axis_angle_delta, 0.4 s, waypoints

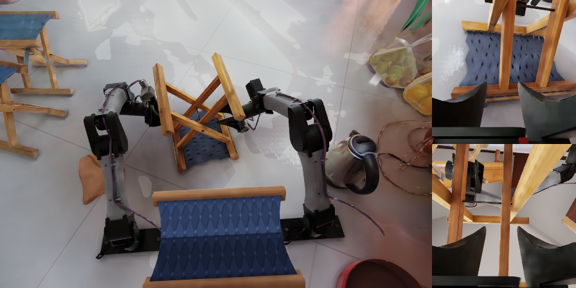R 402 -15 162, -19 95 -24, -97 -21 -7, 52. L 469 197 95, 1 -98 -22, -98 -5 19, 52. Camera -141 16 850, 52 -2 -85, -6 -100 -2

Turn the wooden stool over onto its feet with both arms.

right position: -1.4 3.6 3.9; rotation: 0.67 0.24 0.70 7.3; gripper: 5.2
left position: -0.8 -5.0 -2.8; rotation: -0.46 0.05 -0.89 6.0; gripper: 5.2
